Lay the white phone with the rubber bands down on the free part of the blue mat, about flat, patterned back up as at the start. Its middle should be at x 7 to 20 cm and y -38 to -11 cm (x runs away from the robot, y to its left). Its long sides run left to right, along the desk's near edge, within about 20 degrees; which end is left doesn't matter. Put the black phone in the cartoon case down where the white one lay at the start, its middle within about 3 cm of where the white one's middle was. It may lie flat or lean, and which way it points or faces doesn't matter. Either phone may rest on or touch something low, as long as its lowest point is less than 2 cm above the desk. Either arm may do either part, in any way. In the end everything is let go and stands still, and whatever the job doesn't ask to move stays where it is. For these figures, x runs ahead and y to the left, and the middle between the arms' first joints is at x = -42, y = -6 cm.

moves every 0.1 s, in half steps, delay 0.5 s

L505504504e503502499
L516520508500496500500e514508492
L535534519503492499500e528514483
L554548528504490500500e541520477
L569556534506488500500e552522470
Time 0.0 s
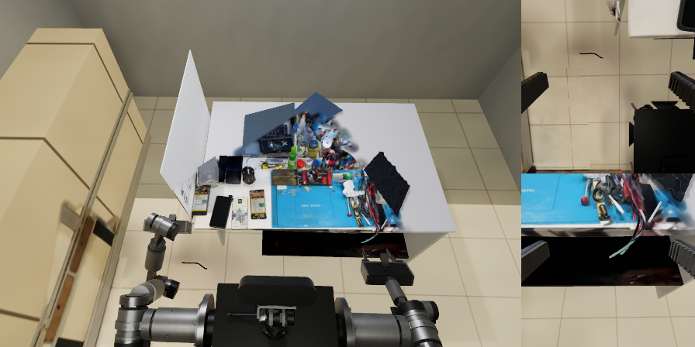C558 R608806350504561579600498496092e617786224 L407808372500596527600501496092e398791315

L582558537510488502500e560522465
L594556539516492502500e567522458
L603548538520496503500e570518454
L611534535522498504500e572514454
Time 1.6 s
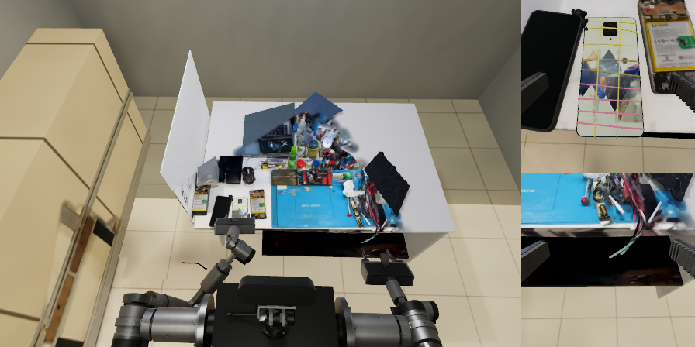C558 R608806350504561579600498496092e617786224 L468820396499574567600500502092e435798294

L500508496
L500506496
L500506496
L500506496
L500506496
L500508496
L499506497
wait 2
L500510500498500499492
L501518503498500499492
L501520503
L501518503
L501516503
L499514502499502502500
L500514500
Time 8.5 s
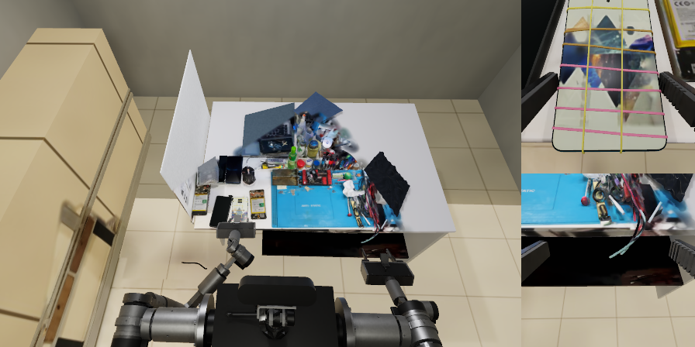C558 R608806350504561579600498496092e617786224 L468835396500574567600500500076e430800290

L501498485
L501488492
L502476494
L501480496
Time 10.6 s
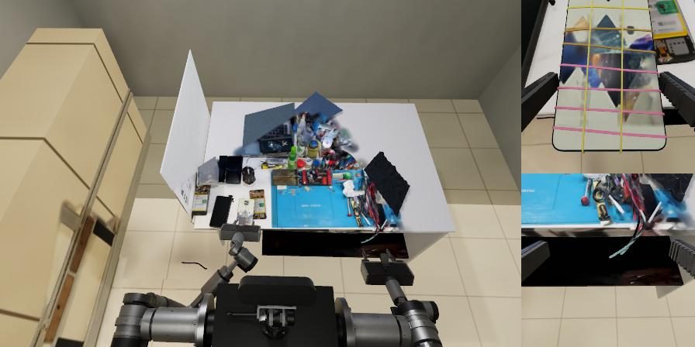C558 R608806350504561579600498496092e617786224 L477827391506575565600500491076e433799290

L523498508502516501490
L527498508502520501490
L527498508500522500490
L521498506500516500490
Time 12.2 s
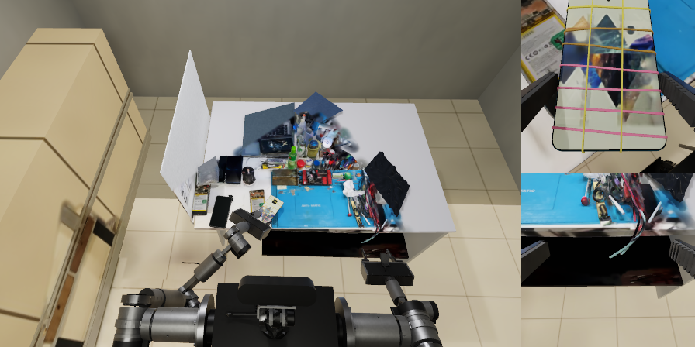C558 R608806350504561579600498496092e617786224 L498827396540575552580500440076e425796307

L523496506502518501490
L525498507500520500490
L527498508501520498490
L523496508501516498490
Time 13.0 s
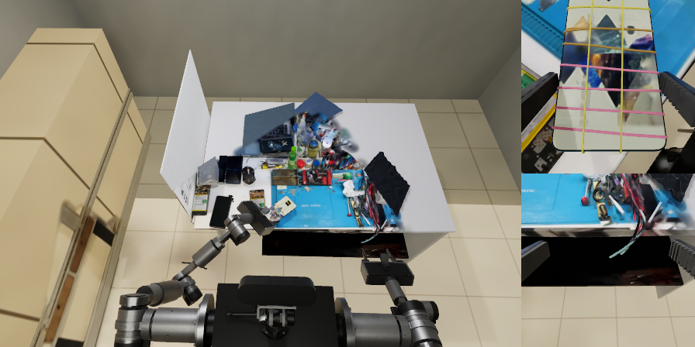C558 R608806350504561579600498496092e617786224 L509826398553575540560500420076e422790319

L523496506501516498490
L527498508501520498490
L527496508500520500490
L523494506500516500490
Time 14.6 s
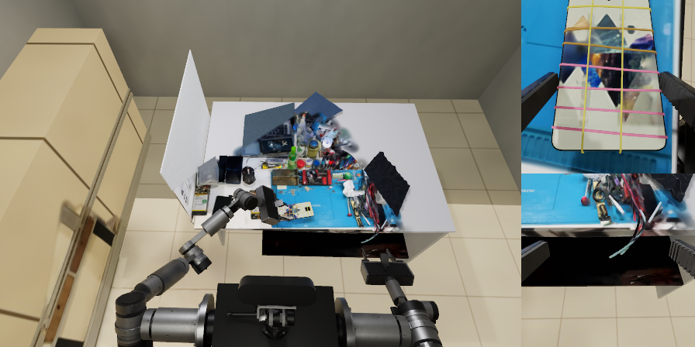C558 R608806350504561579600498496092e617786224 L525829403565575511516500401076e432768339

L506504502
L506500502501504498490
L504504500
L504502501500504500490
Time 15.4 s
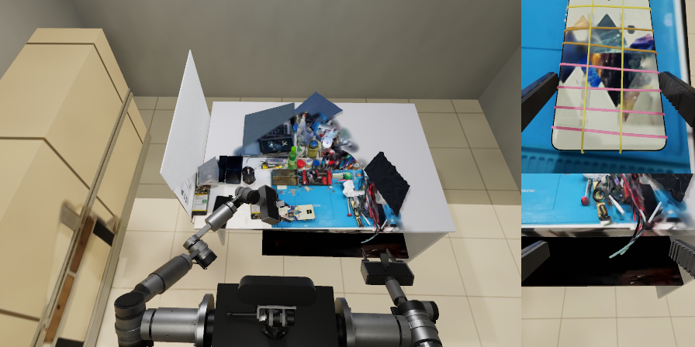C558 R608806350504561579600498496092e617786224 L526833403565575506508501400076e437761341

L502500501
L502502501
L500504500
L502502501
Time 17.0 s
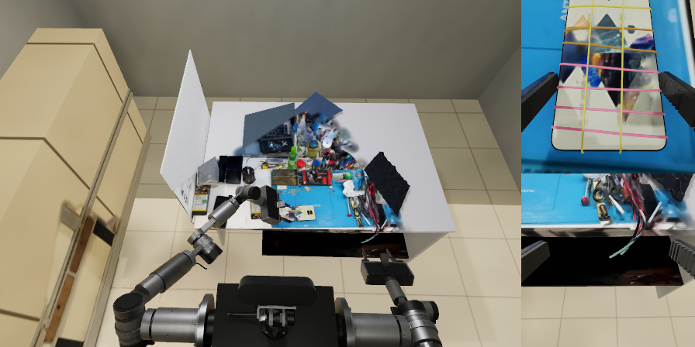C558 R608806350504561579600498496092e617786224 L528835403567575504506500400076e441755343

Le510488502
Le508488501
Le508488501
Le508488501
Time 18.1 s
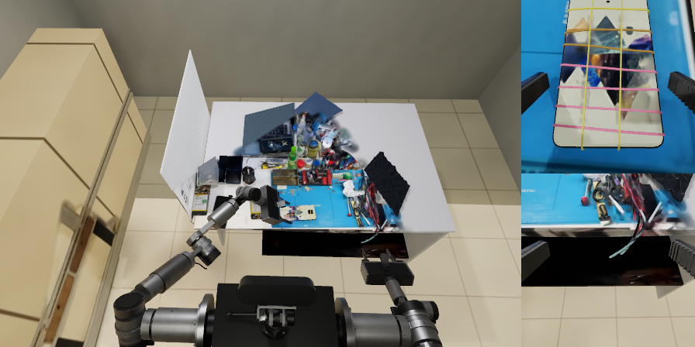C558 R608806350504561579600498496092e617786224 L528834404567574505506502400091e440757342

L487476500499498502500
L489476500
L492484499
L484490498500494500500
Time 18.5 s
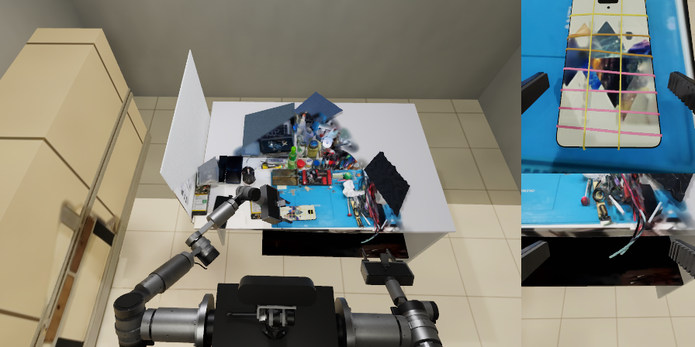C558 R608806350504561579600498496092e617786224 L528831404567574505506502400091e438759342

L477490500499488502500
L470494500499486502500
L473492498499486502500
L471492498497486501500
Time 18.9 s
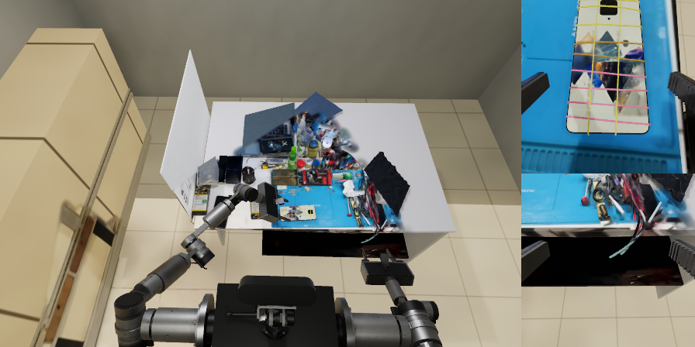C558 R608806350504561579600498496092e617786224 L526826404566575506507501400091e433763341

L479494499500492500500
L478500501500492500500
L475502499499488502500
L470502500499486502500
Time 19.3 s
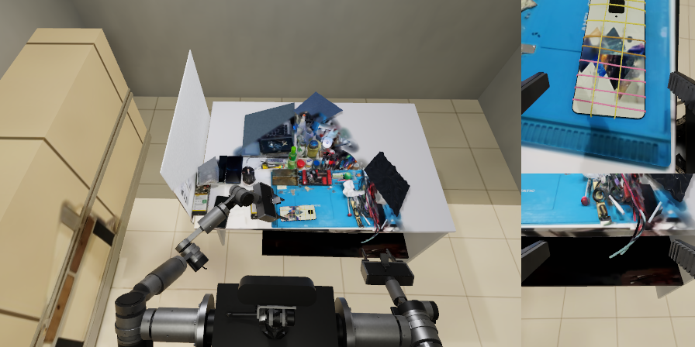C558 R608806350504561579600498496092e617786224 L521824404565575512517501402091e427769339

L470500500499486502500
L470502500499486502500
L479502499499490502500
L477502498499490502500
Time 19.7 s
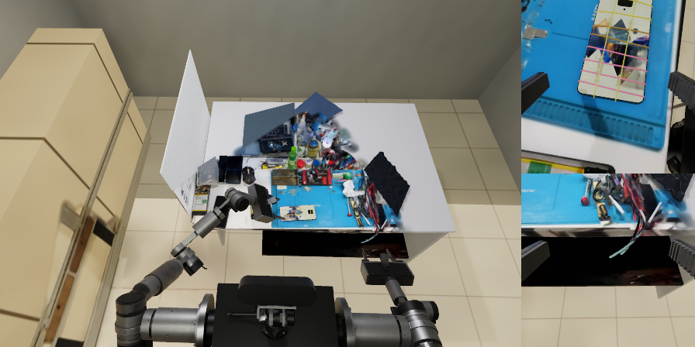C558 R608806350504561579600498496092e617786224 L516823404564575517525500403091e422773337

L475500499500488500500
L470502500497488501500
L470502500497486501500
L470500500499486502500e491520478
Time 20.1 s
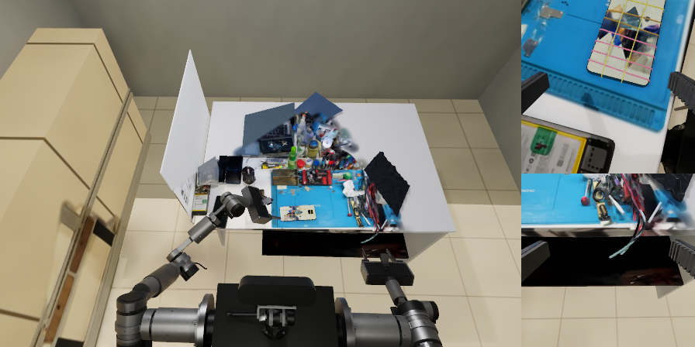C558 R608806350504561579600498496092e617786224 L510823404561576522534500406091e418778334

L479502499499490502500
L479500499500490500500
L475500499500488500500
L471502498499486502500
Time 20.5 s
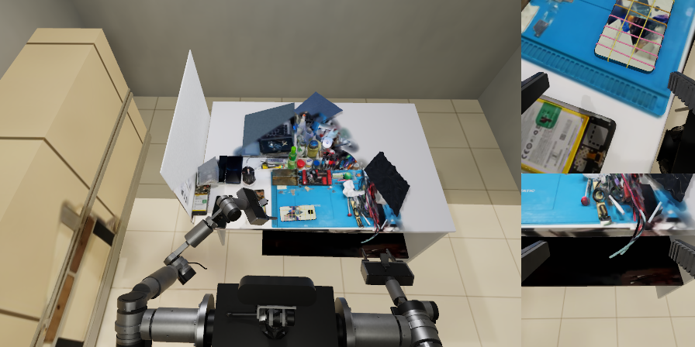C558 R608806350504561579600498496092e617786224 L505823404558577527543499410091e415781331

L471500498499486502500
L470502500499486502500
L479502499497492501500
L479500499497492501500
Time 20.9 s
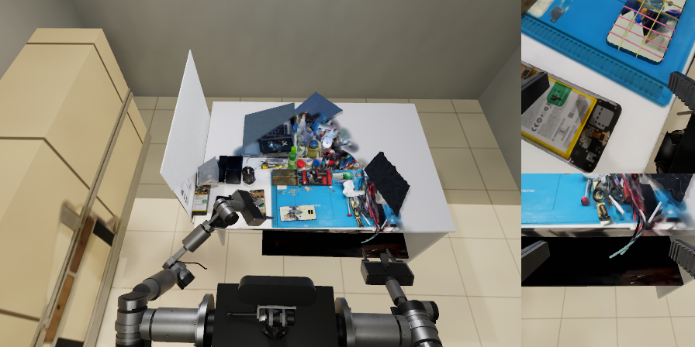C558 R608806350504561579600498496092e617786224 L500823403556577532551499414091e414784328

L475500499500488500500
L470502500500486500500
L468502499499486502500
L470500500499486502500
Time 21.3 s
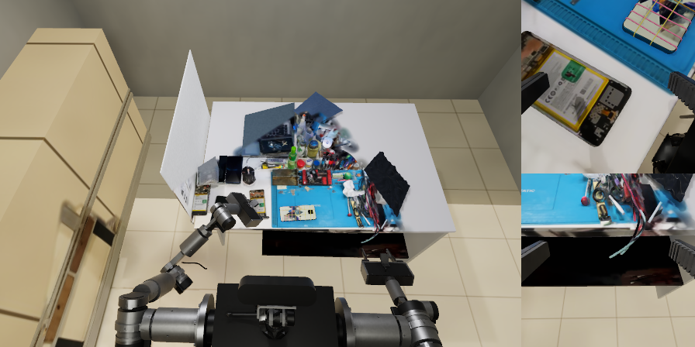C558 R608806350504561579600498496092e617786224 L494823403552578536558499419091e412787324

L481500499499490502500
L481500499499490502500
L475500499500488500500
L471500498498486499500
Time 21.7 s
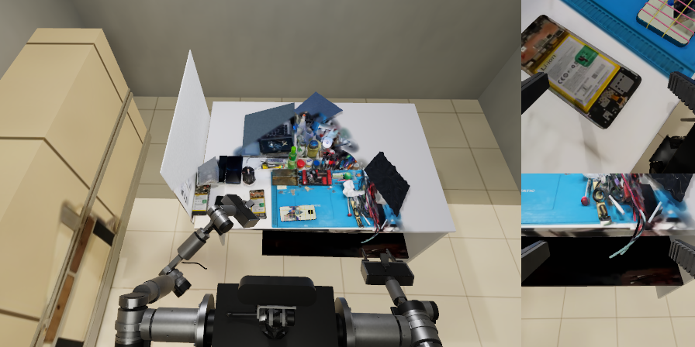C558 R608806350504561579600498496092e617786224 L488823403548578540566498425091e410788322

L469500497497486501500
L470500500499486502500
L481500499499490502500
L479500499499490502500
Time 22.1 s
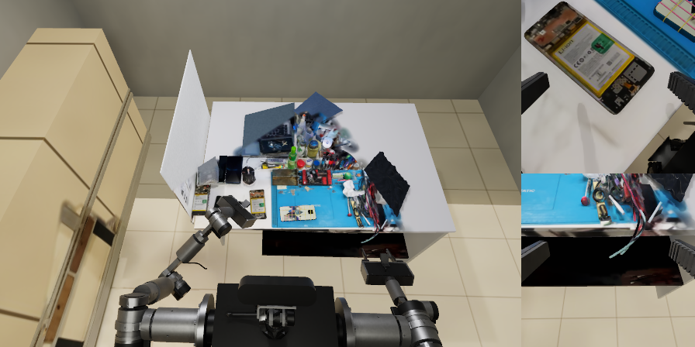C558 R608806350504561579600498496092e617786224 L484822403544579544572498431091e410790319

L475500499500488500500
L470500500500486500500
L470500500497486501500
L470500500497486501500
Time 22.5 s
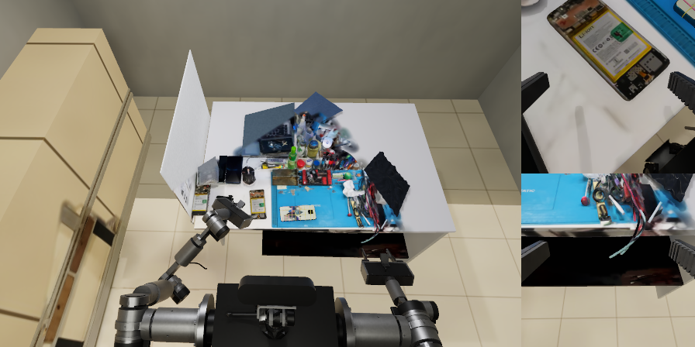C558 R608806350504561579600498496092e617786224 L478823403539579547578498438091e409792317

L481500499499490502500
L479500499499492502500
L473500498500488500500
L471500498500486500500
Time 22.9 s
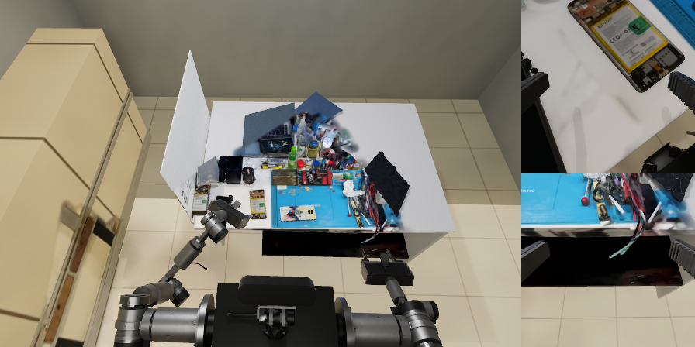C558 R608806350504561579600498496092e617786224 L472822403534580550584498446091e409793315

L471500498499486502500
L472500500497486501500
L481500499497490501500
L479500499499490502500
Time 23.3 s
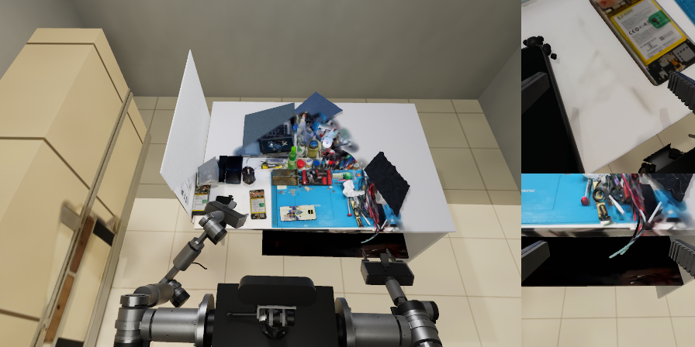C558 R608806350504561579600498496092e617786224 L467822403529580552588498453091e409794313

L475500499499488502500
L473500498500488500500
L475500499500488500500
L475500499499488502500
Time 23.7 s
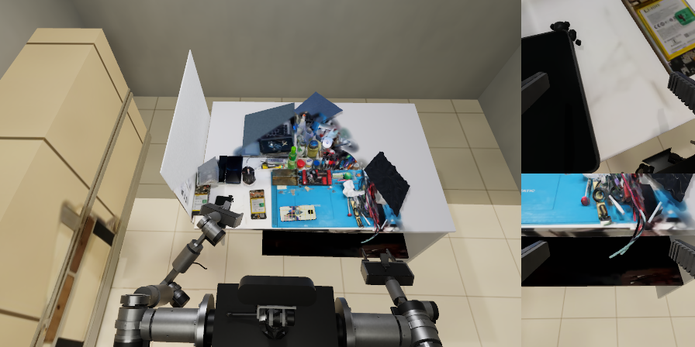C558 R608806350504561579600498496092e617786224 L461822403523581553592499462091e409795311

L479500499499490502500
L487500500500494500500
L489504500498496499500
L487508500498496499500
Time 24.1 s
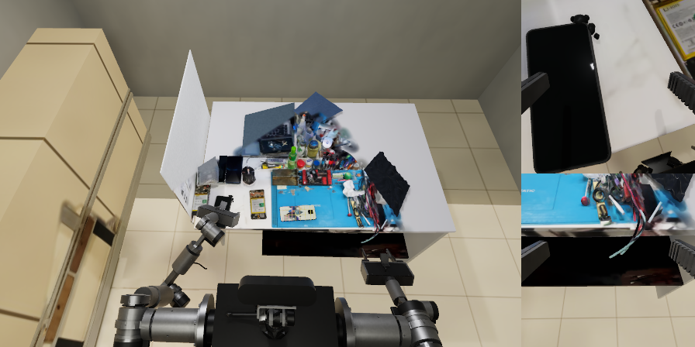C558 R608806350504561579600498496092e617786224 L456822403518581555595499470091e409795310

L487510500500496500500
L490510498500496500500
L492506499500496500500
L491506501
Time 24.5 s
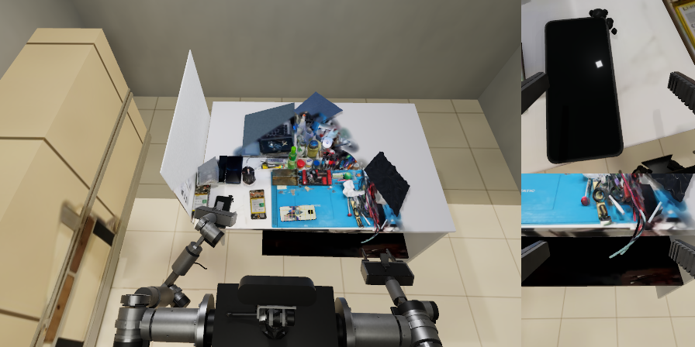C558 R608806350504561579600498496092e617786224 L452822403515582556597500475091e409796309

L491506501499496502500
L492506499
L494504500
L494504500500498500500
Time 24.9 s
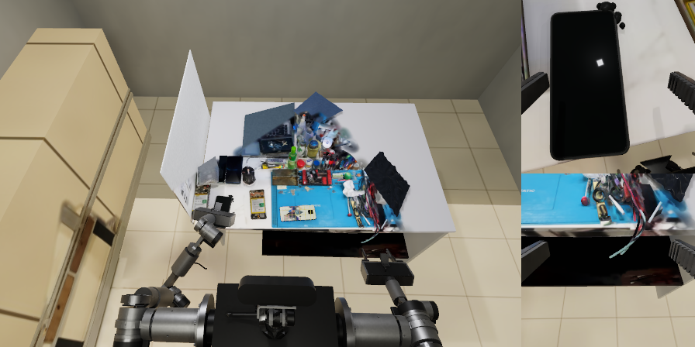C558 R608806350504561579600498496092e617786224 L451824402513582556598499478091e409796308

L494504500
L496504500
L496504500500498500500
L496502499
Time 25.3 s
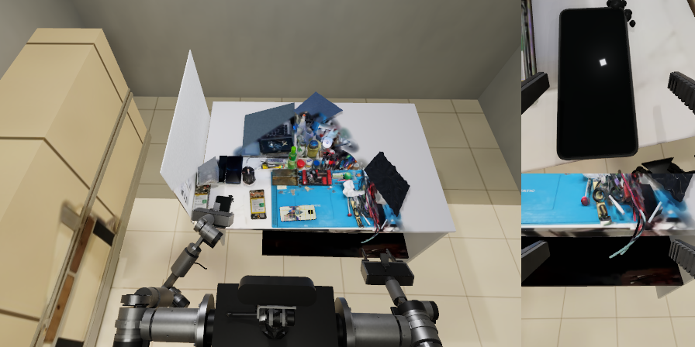C558 R608806350504561579600498496092e617786224 L449825402511582556598500480091e409797308

L496502499
L496502500
L496504500500498500500
L496504500
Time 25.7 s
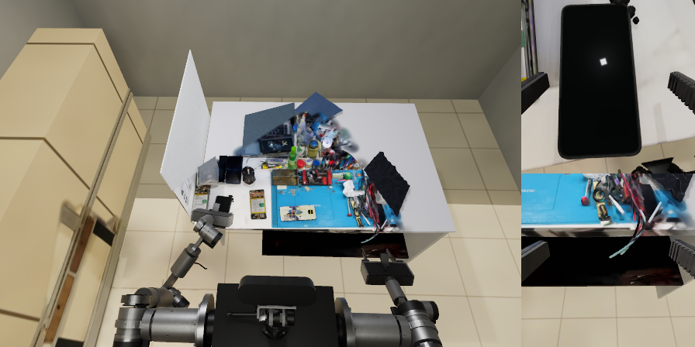C558 R608806350504561579600498496092e617786224 L448826402511582556598500481091e408797307

L496502500
L496502499500498500500
L496504499
L496504500
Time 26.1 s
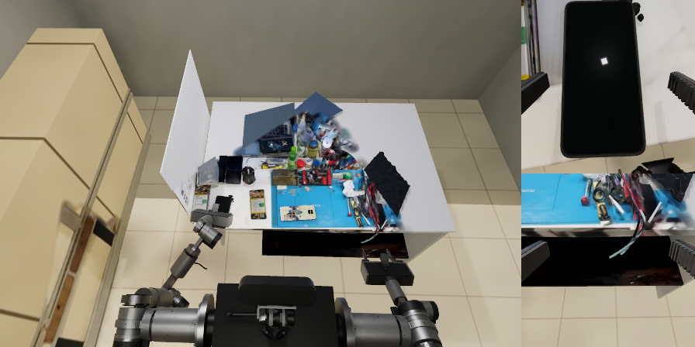C558 R608806350504561579600498496092e617786224 L447827402510582556598500482091e408797306

hold
hold
hold
hold
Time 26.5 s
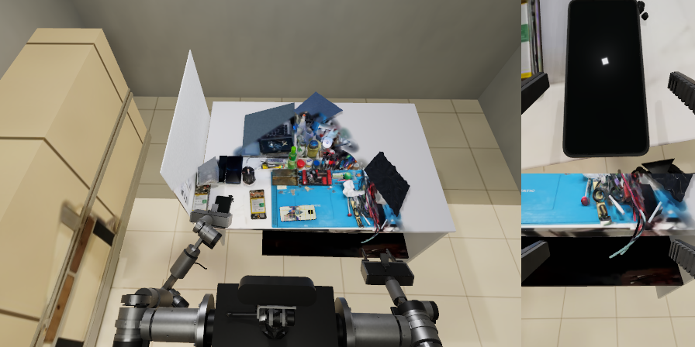C558 R608806350504561579600498496092e617786224 L446827402510582556599500483091e408797306

hold
L499508502500498500500
L501514503
L501514503
L499512504500498500500
L499512504
L499510502
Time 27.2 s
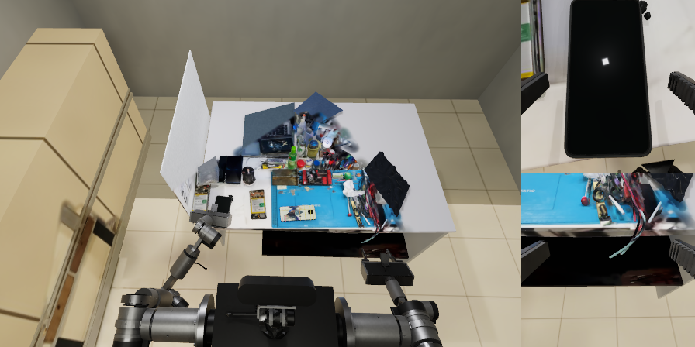C558 R608806350504561579600498496092e617786224 L446828402509582556599500484091e408797306

L500506500
L500506500
L501508503
L501508503
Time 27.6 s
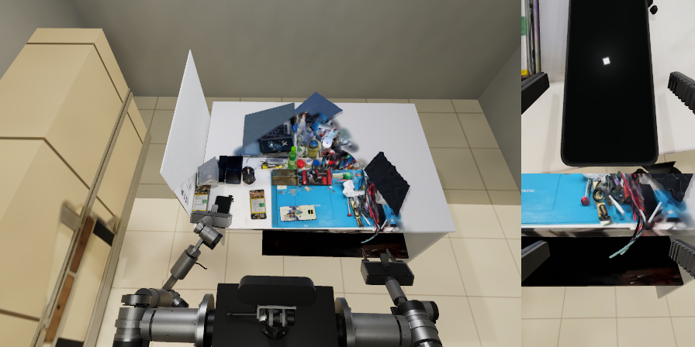C558 R608806350504561579600498496092e617786224 L445831403508582556599500485091e408798305

L499506502
L500506500
L500506500
L500504500
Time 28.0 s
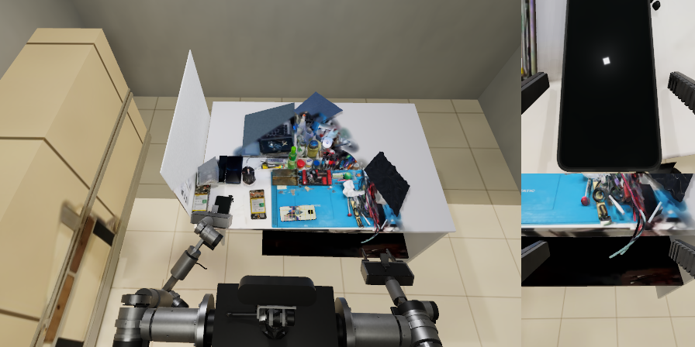C558 R608806350504561579600498496092e617786224 L446832403509582556599500485091e408798304

L500504500
L500504500
L499504502
L499506502
